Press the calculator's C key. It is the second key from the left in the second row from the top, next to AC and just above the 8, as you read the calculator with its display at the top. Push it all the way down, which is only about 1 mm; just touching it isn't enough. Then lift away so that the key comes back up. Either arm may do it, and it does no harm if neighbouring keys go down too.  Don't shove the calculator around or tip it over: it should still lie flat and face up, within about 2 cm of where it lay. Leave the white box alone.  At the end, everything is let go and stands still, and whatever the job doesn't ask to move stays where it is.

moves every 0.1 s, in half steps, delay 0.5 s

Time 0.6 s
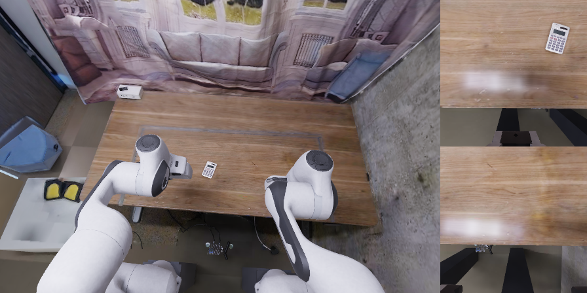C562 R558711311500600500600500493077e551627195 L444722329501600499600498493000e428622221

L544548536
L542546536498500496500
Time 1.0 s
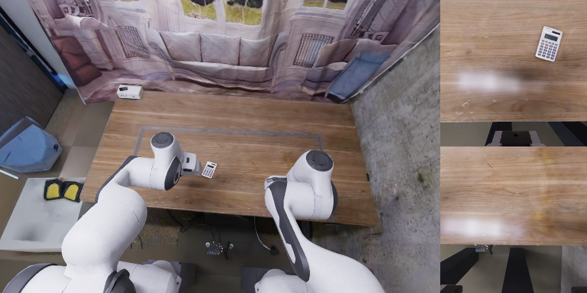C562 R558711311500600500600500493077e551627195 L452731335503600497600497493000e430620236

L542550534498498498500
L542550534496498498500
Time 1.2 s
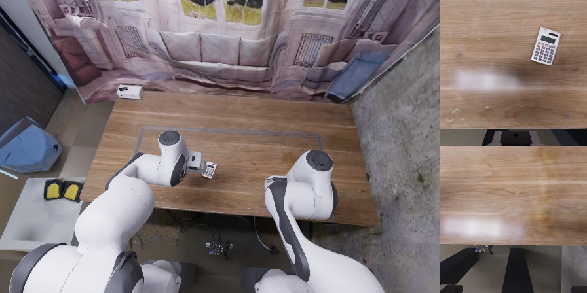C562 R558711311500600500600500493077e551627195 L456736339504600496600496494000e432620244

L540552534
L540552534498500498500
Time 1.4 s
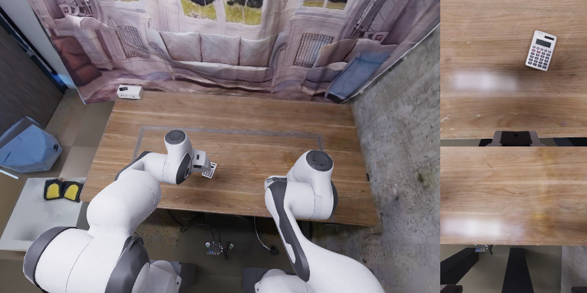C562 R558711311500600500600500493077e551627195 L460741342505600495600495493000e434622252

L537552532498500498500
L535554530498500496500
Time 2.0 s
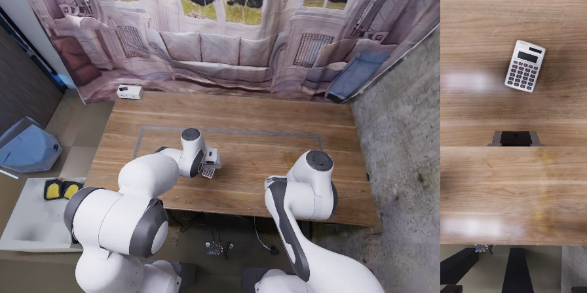C562 R558711311500600500600500493077e551627195 L473758353507599492600492494000e440630274

L506526508
L508534508
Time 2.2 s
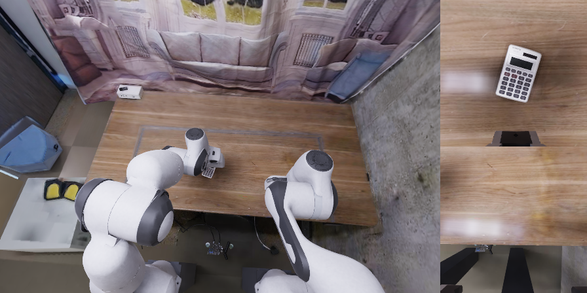C562 R558711311500600500600500493077e551627195 L477764355508599491599491494000e442634280

L508530510500500498500
L506518508
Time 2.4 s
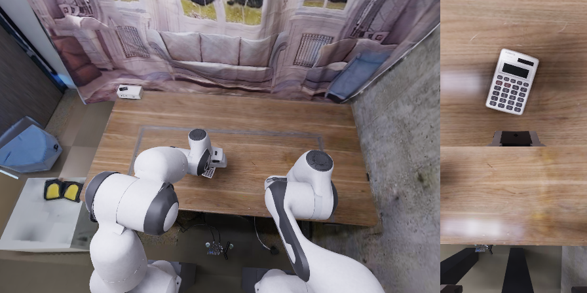C562 R558711311500600500600500493077e551627195 L479769358509599491599491494000e443636284

L504514506
L506514506
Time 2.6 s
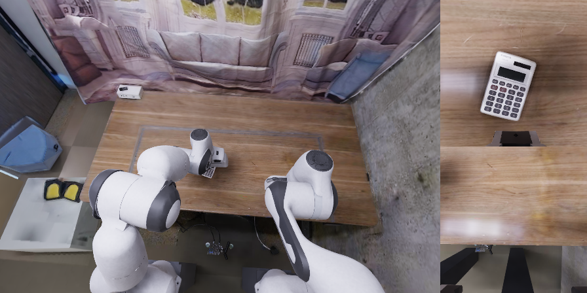C562 R558711311500600500600500493077e551627195 L480770358509599490599491494000e443638286

L506516504
L506516506
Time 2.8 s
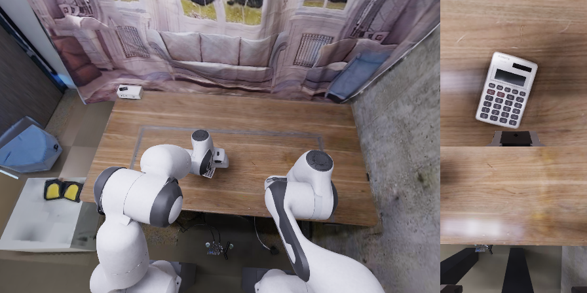C562 R558711311500600500600500493077e551627195 L481774359509599490599490494000e444640288

L504514504498500500500
L504508504
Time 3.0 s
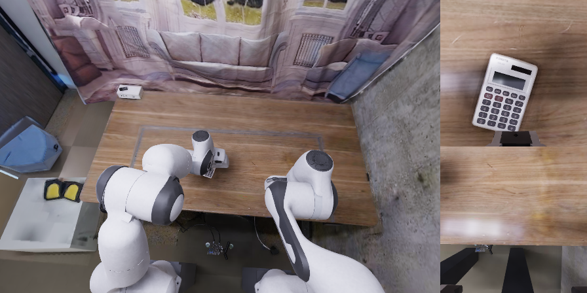C562 R558711311500600500600500493077e551627195 L481775359509599490599490494000e444641289

hold
hold
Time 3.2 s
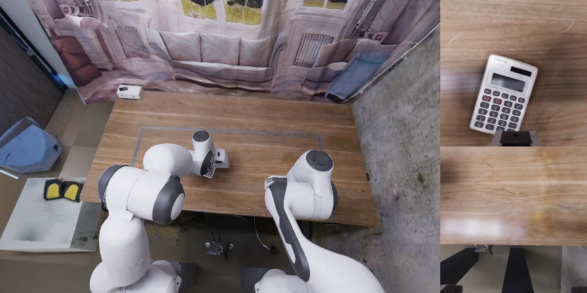C562 R558711311500600500600500493077e551627195 L481776359509599490599490494000e445642290

hold
hold
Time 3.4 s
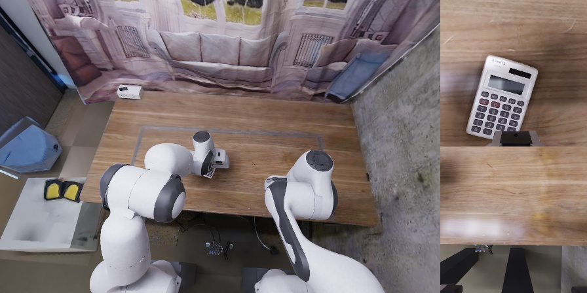C562 R558711311500600500600500493077e551627195 L482778360510599489599490494000e445643291

L496514504
L494526508
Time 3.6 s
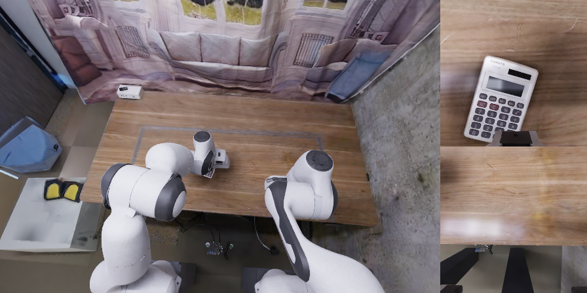C562 R558711311500600500600500493077e551627195 L482779360510599489599490494000e445644292

L494532510
L496522508
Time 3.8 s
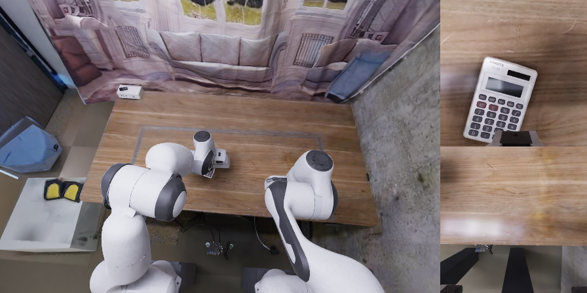C562 R558711311500600500600500493077e551627195 L482778360510599489599490494000e445644292

L498514504
L498514502
L500518502
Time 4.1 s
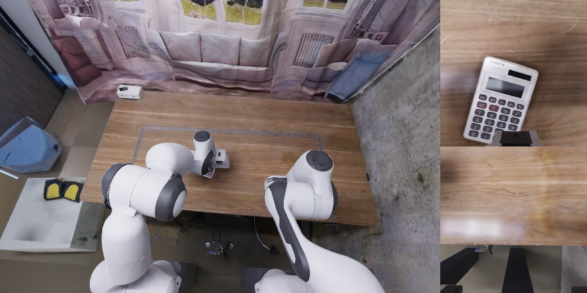C562 R558711311500600500600500493077e551627195 L482781360509599488599490495000e446645293

L500512502
L500510502
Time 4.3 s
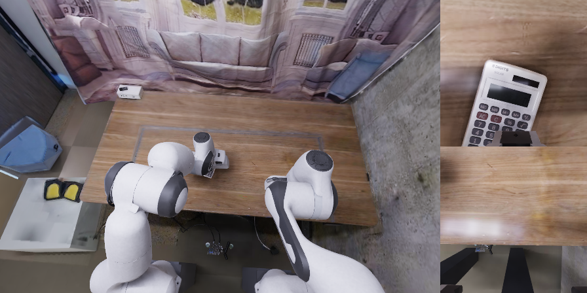C562 R558711311500600500600500493077e551627195 L481783361509599489599490495000e446647295

L500510502
L500512502
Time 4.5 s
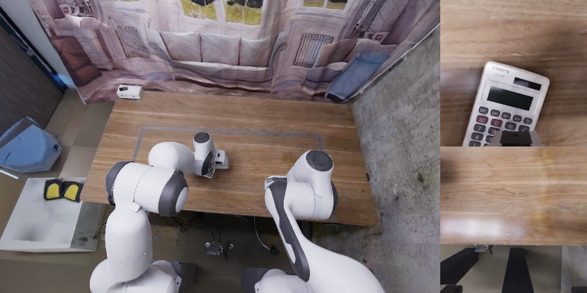C562 R558711311500600500600500493077e551627195 L481785361509599489599490495000e446648296

L500506502
L500506500
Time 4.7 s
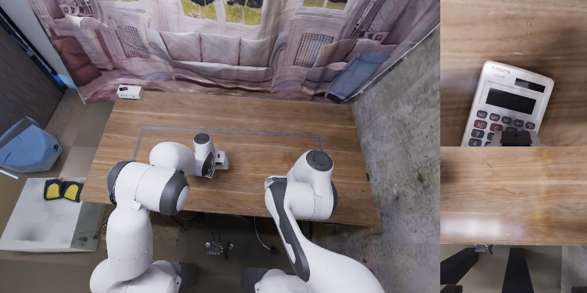C562 R558711311500600500600500493077e551627195 L481786361509599489599490495000e446648296

L500506500
L500506500
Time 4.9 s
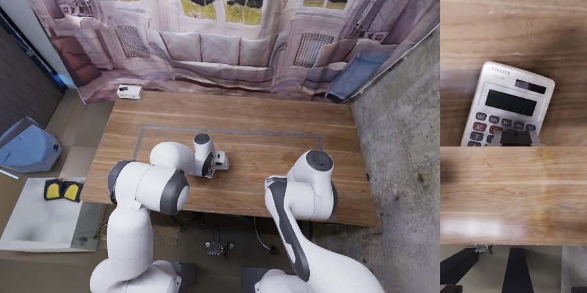C562 R558711311500600500600500493077e551627195 L481787361509599489599490495000e446649297

L500506500
L500506500
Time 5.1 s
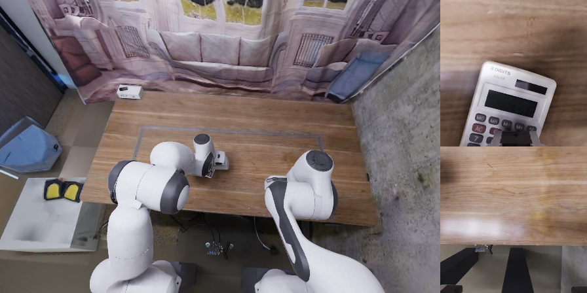C562 R558711311500600500600500493077e551627195 L481787361509599489599490495000e446649297

L500506500
L500506500
L500506500
L500506500
L500506500
L500506500
L500506500
L500488500
L500470500
L498438498500500500540
L498416494500500500540
L497404484500500500540
L499404474498500498540
L498412462498498498533
L496420458500498498519
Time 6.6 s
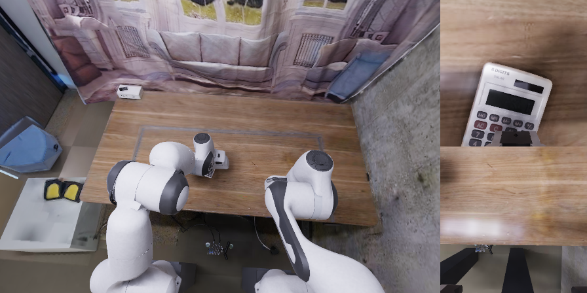C562 R558711311500600500600500493077e551627195 L481784362509599489599490494004e446647295

L496446460
L496460466
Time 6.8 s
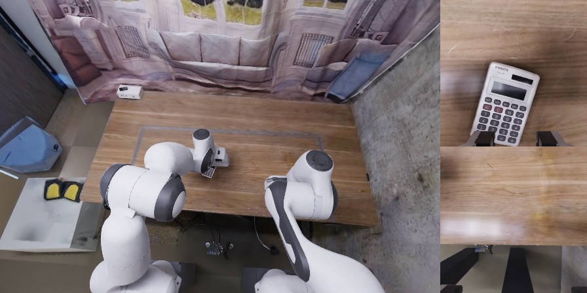C562 R558711311500600500600500493077e551627195 L481774361509599489599490494038e445642290

L497484482
L500494494
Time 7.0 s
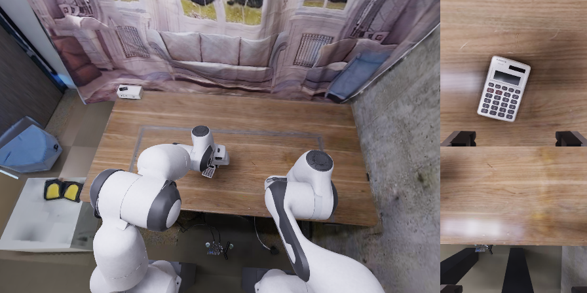C562 R558711311500600500600500493077e551627195 L481765359509599489599490494067e443636283

hold
hold
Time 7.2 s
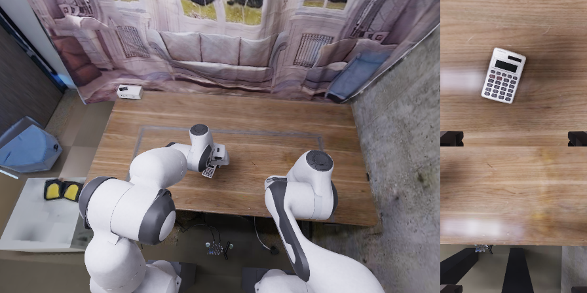C562 R558711311500600500600500493077e551627195 L481756354510599489599490495077e441631276

hold
hold
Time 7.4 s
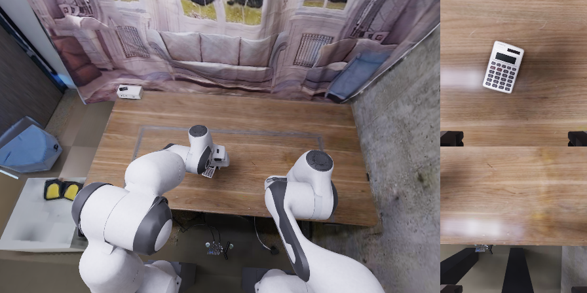C562 R558711311500600500600500493077e551627195 L480754352510599489599490495077e441629273

hold
hold
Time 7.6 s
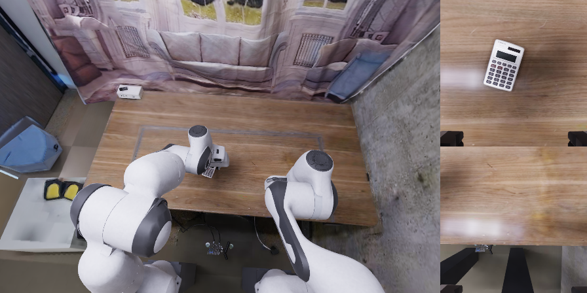C562 R558711311500600500600500493077e551627195 L480754352510599489599490495077e441629273

hold
hold
hold
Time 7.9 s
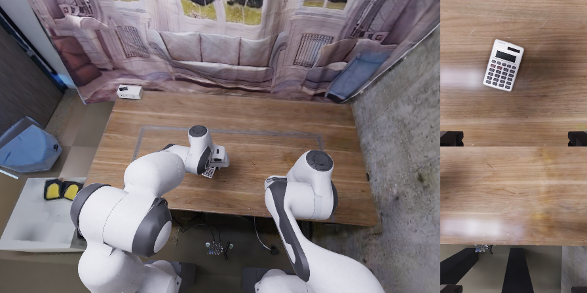C562 R558711311500600500600500493077e551627195 L481754352510599489599489495077e441629273

hold
hold
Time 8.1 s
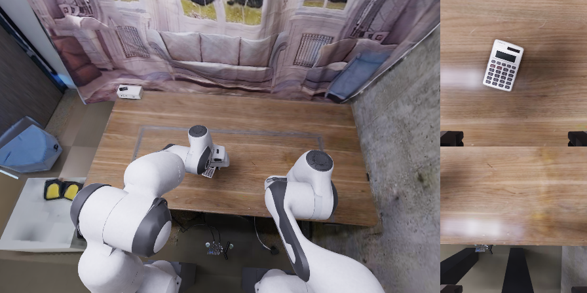C562 R558711311500600500600500493077e551627195 L481754352510599489599489495077e441629273

hold
hold
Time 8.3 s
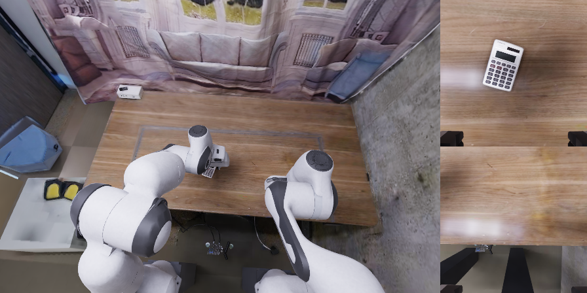C562 R558711311500600500600500493077e551627195 L481754352510599489599489495077e441629273

hold
hold
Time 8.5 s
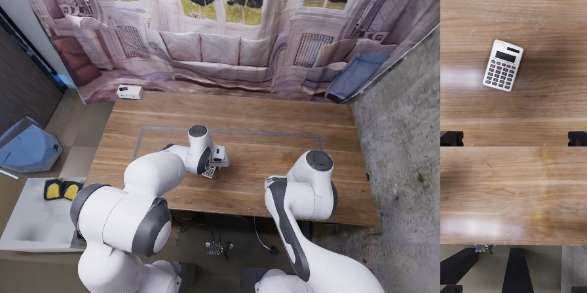C562 R558711311500600500600500493077e551627195 L481754352510599489599489495077e441629273

done
